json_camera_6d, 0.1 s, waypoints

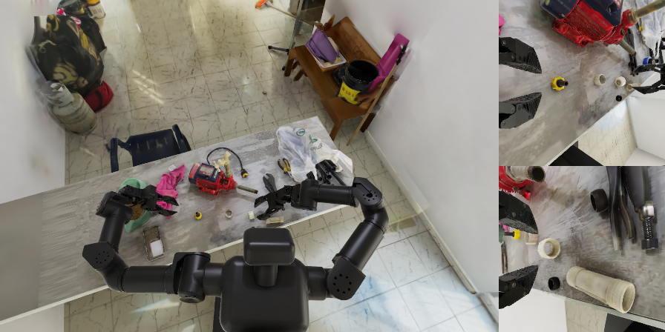R 32 233 1330, -65 47 60, 19 86 -48, 51. L -361 211 1297, 71 36 60, -3 87 -49, 32. Camera 1337, -1 -48 -88
{"right": {"position": [0.032, 0.233, 1.330], "rotation": [0.738, 0.199, 0.644, 0.187, 0.857, -0.480], "gripper": 0.051}, "left": {"position": [-0.361, 0.211, 1.297], "rotation": [0.702, -0.324, -0.634, -0.035, 0.874, -0.485], "gripper": 0.032}}

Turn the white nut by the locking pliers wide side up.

{"right": {"position": [0.026, 0.238, 1.339], "rotation": [0.739, 0.197, 0.644, 0.189, 0.857, -0.479], "gripper": 0.057}, "left": {"position": [-0.361, 0.211, 1.297], "rotation": [0.704, -0.322, -0.633, -0.037, 0.874, -0.485], "gripper": 0.032}}
